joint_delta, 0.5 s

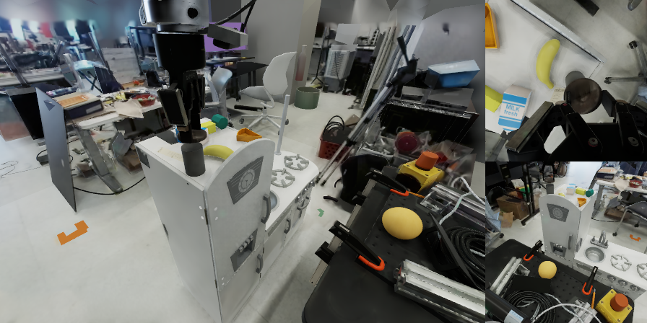R joints 11 33 15 -91 -7 123 -10, 630 291 201, -2 4 -100, -62 78 4, 50. Camera 313 466 373, 58 -58 -57, -70 -71 1

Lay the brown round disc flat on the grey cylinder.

R518526484512474513526460
